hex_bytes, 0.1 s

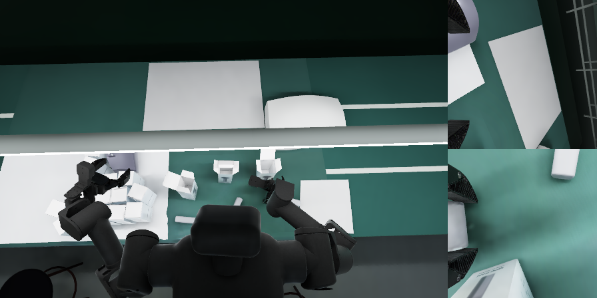R 223 1338 270, -5 100 7, 32 -5 94, 61. L -437 1026 334, 31 57 76, 92 1 -38, 105. Camera 1362, 0 93 36, 100 0 0

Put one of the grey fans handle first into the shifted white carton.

7FF80C803800800800940800800800800800800000
